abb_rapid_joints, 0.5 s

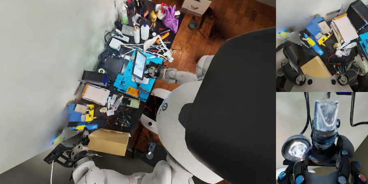R joints -128 -77 89 -120 95 7 22, 332 -196 194, 96 26 4, -26 97 0, 64. L joints 81 -50 -111 -125 35 -4 -75, 458 345 351, 78 -22 -58, -28 -96 -1, 120. Camera 236 33 895, 5 -10 -99, -90 -44 0
T_ROB_R: MoveAbsJ [-128.3,-77.2,89.1,-119.5,95.1,7.0,21.5], vmax, fine, tool0;
T_ROB_R: g_MoveTo 63.7;
T_ROB_L: MoveAbsJ [80.8,-50.0,-110.7,-124.8,35.0,-4.3,-74.7], vmax, fine, tool0;
T_ROB_L: g_MoveTo 120.2;

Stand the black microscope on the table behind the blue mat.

T_ROB_R: MoveAbsJ [-125.4,-77.2,89.2,-119.8,95.9,7.3,18.8], vmax, fine, tool0;
T_ROB_R: g_MoveTo 23.0;
